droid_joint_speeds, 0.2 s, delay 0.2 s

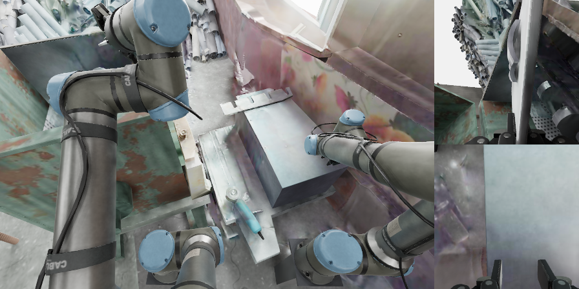R joints -92 -97 -128 -43 85 -109, 434 -449 67, 5 -6 -100, 95 30 3, 40. L joints -83 -61 -96 -50 125 61, 395 345 693, 67 63 -39, -11 -43 -90, 7. Camera -127 66 920, 62 3 -79, 1 -100 -3

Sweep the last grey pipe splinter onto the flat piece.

[0.00, 0.00, 0.00, 0.00, 0.00, 0.00, 0.55, 0.04, -0.01, 0.12, -0.39, -0.12, -0.28, 1.00]
